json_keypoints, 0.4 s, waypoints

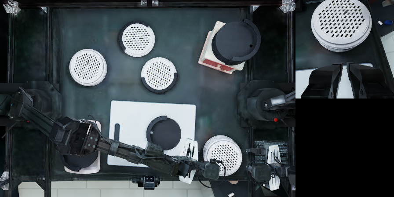R -209 -387 77, 0 41 -91, -100 0 1, 51. L -201 -185 62, -8 -54 -84, -99 16 -1, 5. Camera 2 -5 867, 3 1 -100, 0 -100 -1
{"right": {"points": [-208.9, -436.2, 186.4, -173.6, -387.6, 76.6, -245.0, -387.3, 77.0]}, "left": {"points": [-191.3, -119.7, 161.7, -213.6, -183.0, 61.4, -188.9, -187.0, 61.6]}}

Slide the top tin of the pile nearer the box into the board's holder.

{"right": {"points": [-208.8, -436.1, 186.5, -174.2, -387.6, 76.6, -244.5, -387.3, 77.1]}, "left": {"points": [-197.9, -121.0, 173.3, -222.0, -186.7, 75.1, -198.0, -191.1, 75.1]}}
